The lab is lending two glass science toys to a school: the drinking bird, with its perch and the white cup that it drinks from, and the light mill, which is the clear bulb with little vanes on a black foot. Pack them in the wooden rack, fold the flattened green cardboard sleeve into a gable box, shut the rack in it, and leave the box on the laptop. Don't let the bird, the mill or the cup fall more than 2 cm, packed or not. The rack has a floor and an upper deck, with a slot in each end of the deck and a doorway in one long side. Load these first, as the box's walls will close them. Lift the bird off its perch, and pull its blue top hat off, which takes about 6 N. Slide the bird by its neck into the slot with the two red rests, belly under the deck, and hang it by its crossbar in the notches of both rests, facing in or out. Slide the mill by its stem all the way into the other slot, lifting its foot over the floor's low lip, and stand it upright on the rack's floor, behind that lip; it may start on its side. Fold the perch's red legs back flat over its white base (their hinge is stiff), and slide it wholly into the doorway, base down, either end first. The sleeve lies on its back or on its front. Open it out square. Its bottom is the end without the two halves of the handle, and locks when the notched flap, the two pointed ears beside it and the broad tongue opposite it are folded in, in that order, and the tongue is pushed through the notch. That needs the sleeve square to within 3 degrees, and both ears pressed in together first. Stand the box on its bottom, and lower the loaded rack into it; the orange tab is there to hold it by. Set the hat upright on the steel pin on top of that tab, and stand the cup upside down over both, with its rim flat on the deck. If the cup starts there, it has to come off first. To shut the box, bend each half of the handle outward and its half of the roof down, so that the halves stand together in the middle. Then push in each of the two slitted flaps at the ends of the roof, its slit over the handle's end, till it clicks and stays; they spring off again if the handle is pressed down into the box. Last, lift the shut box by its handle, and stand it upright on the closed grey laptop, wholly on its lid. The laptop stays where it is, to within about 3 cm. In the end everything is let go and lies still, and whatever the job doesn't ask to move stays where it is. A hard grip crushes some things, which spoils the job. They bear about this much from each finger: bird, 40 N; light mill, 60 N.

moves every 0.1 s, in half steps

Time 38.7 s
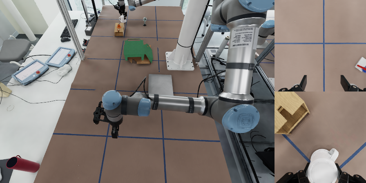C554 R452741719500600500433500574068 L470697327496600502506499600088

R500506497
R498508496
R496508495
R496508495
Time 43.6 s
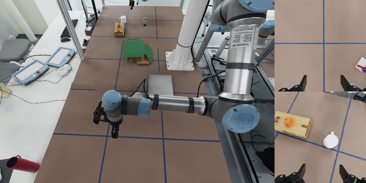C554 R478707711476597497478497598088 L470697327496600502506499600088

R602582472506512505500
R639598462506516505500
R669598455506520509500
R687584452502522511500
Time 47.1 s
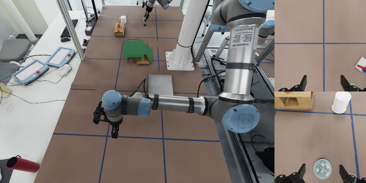C554 R521735698466594500500500600083 L470697327496600502506499600088

hold
R500498500500500500460
R502500501501500498460
R502500501501500498460
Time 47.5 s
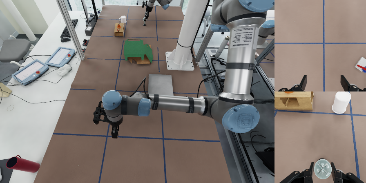C554 R521735698466594500500500600046 L470697327496600502506499600088

R502500501501500498460
R502500501500500500460
R502500501500500500460
R500468500500500500460
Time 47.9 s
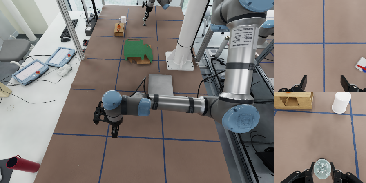C554 R521735698466594500500500600045 L470697327496600502506499600088

R500434500
R466404499
R431382495
R432404496
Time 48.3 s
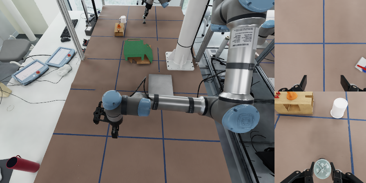C554 R518726698466594500500500600045 L470697327496600502506499600088

R444430495
R465458496
R482478497
R490490497
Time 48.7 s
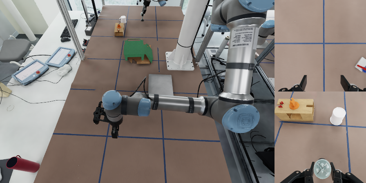C554 R513719698466594500500500600045 L470697327496600502506499600088

R494496498
hold
hold
R503504500
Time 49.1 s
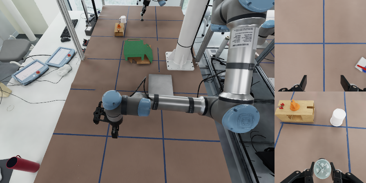C554 R512718698466594500500500600045 L470697327496600502506499600088

R504504501
R504504501
R503502502
R503502502
hold
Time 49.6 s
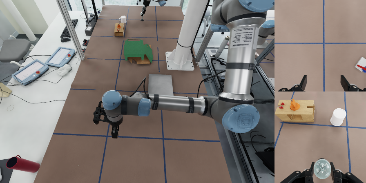C554 R512719698466594500500500600045 L470697327496600502506499600088

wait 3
R489504502
R462518504
R421536505
R371554505
R319564503
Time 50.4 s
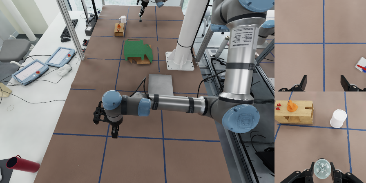C554 R504722699466594500500500600045 L470697327496600502506499600088

R274564497
R240554488
R291536487
R279518480
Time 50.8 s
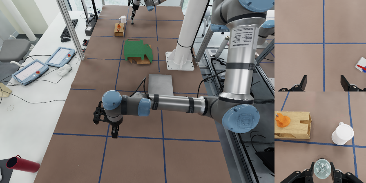C554 R478730698466594500500500600045 L470697327496600502506499600088

R281500474
R277484469
R293474468
R336472471
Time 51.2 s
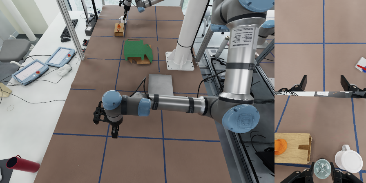C554 R453729695466594500500500600045 L470697327496600502506499600088

R390476479
R434484488
R465490493
R481494495
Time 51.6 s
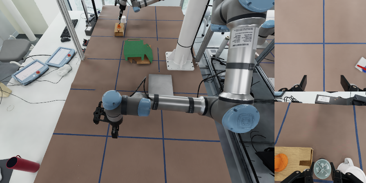C554 R443727694466594500500500600045 L470697327496600502506499600088

R490496497
R494496498
R497496498
hold
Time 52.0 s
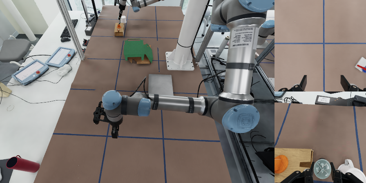C554 R442727693466594500500500600045 L470697327496600502506499600088

hold
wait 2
R500500487
R501502476
R502502471
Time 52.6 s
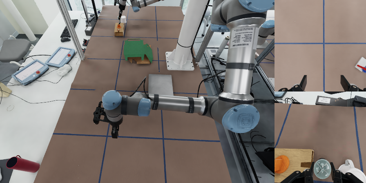C554 R441727692466594500500500600045 L470697327496600502506499600088

R501504463
R500504460
R500502460
R501502468
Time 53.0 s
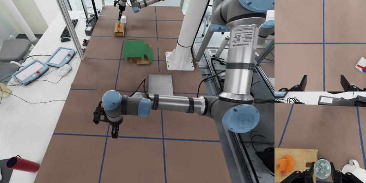C554 R441727688466594500500500600045 L470697327496600502506499600088

R500502470
R501502473
R501504473
R501504473
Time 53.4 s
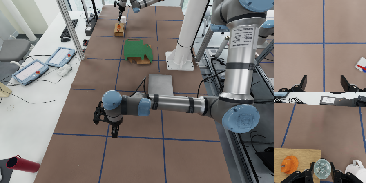C554 R441727685466594500500500600045 L470697327496600502506499600088

R501504476
R500502477
R500502480
R500502480
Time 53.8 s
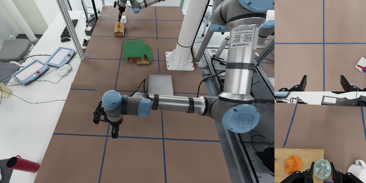C554 R441727682466594500500500600045 L470697327496600502506499600088

R501502483
R501502483
R501502486
R501502486
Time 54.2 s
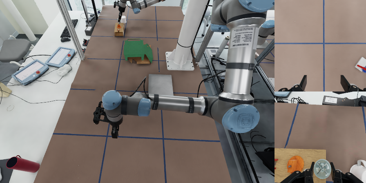C554 R441727680466594500500500600045 L470697327496600502506499600088

R500502487
R501502488
R501502488
R502504491
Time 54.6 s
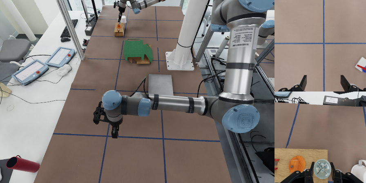C554 R442727679466594500500500600045 L470697327496600502506499600088

R500504493
R500506493
R500506493
R499506492
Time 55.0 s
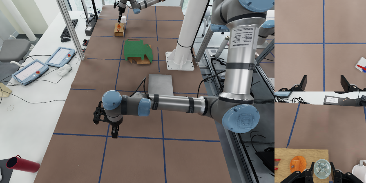C554 R442727678466594500500500600045 L470697327496600502506499600088

R499506492
R499506492
R500508493
R500508493
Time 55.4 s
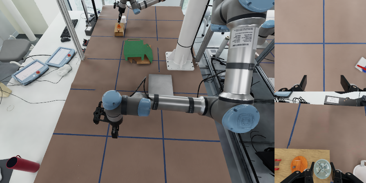C554 R441728677466594500500500600045 L470697327496600502506499600088

R502506494
R501506496
R501504498
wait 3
R501504498
R500506500
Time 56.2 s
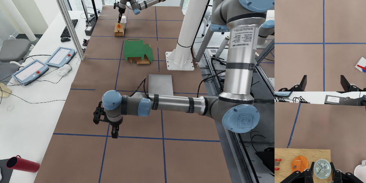C554 R442728677466594500500500600045 L470697327496600502506499600088

R500508500
R500508500
R500508500
R500506500
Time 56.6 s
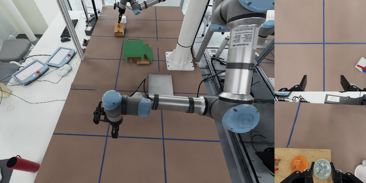C554 R442729677466594500500500600045 L470697327496600502506499600088

R500506500
R500506500
R498508499
R498508499
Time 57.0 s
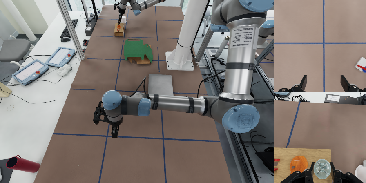C554 R442730677466594500500500600045 L470697327496600502506499600088

R498508499
R500500500
R500500500
R502498501
R502496501
R503494502
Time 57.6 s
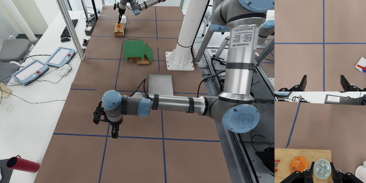C554 R441730676466594500500500600045 L470697327496600502506499600088

R503494502
R503492502
R500492503
R502494504
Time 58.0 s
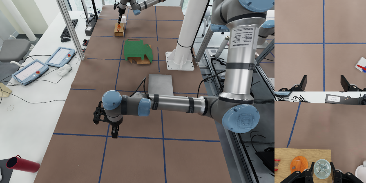C554 R441730676466594500500500600045 L470697327496600502506499600088

R499496504
R502496504500500500520
R500496503500500500520
R500498503500500500520
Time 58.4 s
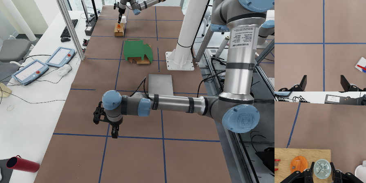C554 R441729677466594500500500600045 L470697327496600502506499600088

R500498503500500500520
R500500500500500500520
R500500500500500500505
hold
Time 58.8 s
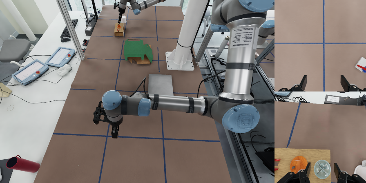C554 R441729677466594500500500600065 L470697327496600502506499600088

hold
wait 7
R500454500500500500523
R500406500500500500523
R500406500500500500523
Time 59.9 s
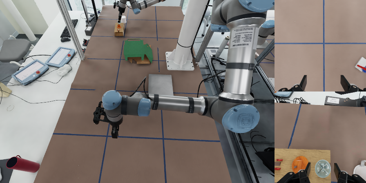C554 R441725676466594500500500600069 L470697327496600502506499600088

R500424503500500500523
R502452501500500500514
R502474501
R500488503
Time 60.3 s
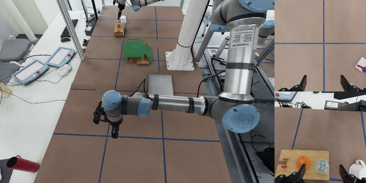C554 R441718676466594500500500600088 L470697327496600502506499600088

R500494503
R500498503
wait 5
L499502504498494499500
L499504512495486496500
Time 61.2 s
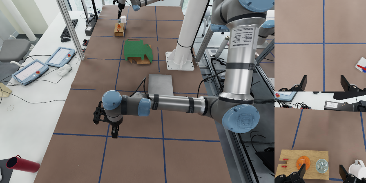C554 R441717677466594500500500600088 L470697327496600502506499600088

L498506519494478495500
L495506529489468494500
L495508536486460492500
L495510544483452492500
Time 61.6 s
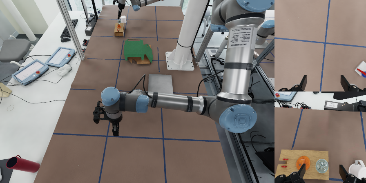C554 R441717677466594500500500600088 L470698329499600497493503600088

L497512550479444491500
L498512556478438493500
L501512561474434495500
L503512565471430498500
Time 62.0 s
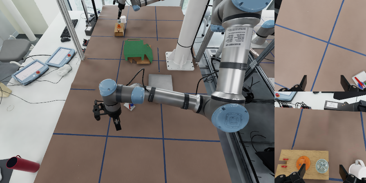C554 R441717677466594500500500600088 L469700336504599488469512594088

L505510569467428500500
L507508570466428502500
L508506572465428506500
L511506571466430509500
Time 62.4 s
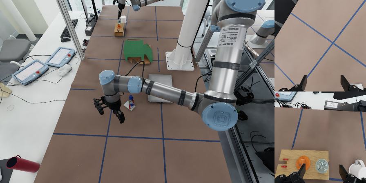C554 R441717677466594500500500600088 L470701344509597477443524578088

L514504571463432512500
L516502568465436513500
L516500565465440516500
L517498561467444517500
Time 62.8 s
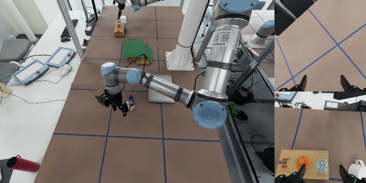C554 R441717677466594500500500600088 L472701352512593466423531556088

L516498555471450518500
L515496549474456518500
L513496542478464516500
L511496536482472514500
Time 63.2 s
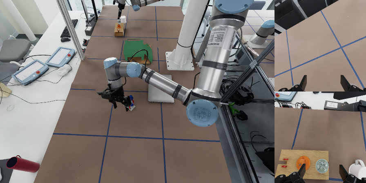C554 R441717677466594500500500600088 L474701357513590458412530536088

L508498526487480510500
L505498516492488507500
L503498510495492504500
L502500507
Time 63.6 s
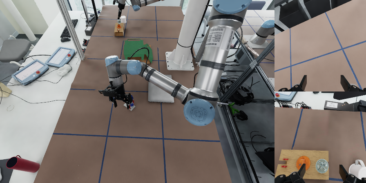C554 R441717677466594500500500600088 L475701360513588455409528529088

L501500506
hold
hold
hold
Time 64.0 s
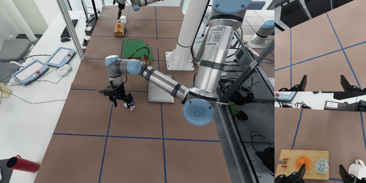C554 R441717677466594500500500600088 L475701360513588454408528528088

L500504507500490500500
L500508513497480500500
L503514522494464501500
L506520532490448503500
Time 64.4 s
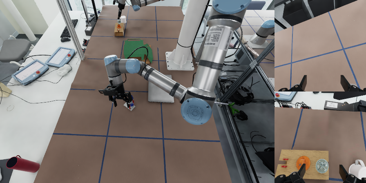C554 R441717677466594500500500600088 L475702362516587454406528521088

L507524543488436503500
L509526554482424504500
L510524566478414506500
L512520577472408507500
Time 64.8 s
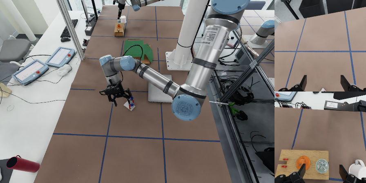C554 R441717677466594500500500600088 L476704368528585455404527491088

L515516586468404506500
L515510592462402507500
L516506598461404505500
L518500599458408506500
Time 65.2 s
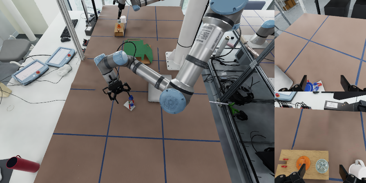C554 R441717677466594500500500600088 L477706379543580458416520450088

L516496598456414505500
L517492591459422504500
L516492582462432504500
L514492568468446503500
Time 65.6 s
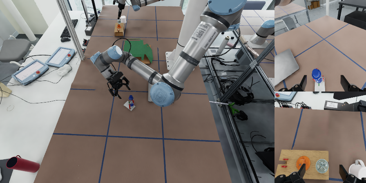C554 R441717677466594500500500600088 L479705390556574461437507423088

L510494550476460502500
L506496532484474501500
L504498518490486500500
L501498508496492499500
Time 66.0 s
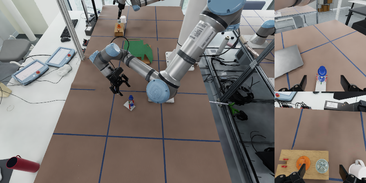C554 R441717677466594500500500600088 L480704395560571463447500415088

hold
hold
hold
hold
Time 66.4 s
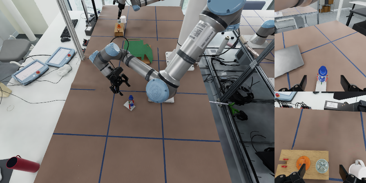C554 R441717677466594500500500600088 L480704395561570463448500414088

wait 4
L514522488
L545560471
L560578460500502500500
L557570468
L543550477
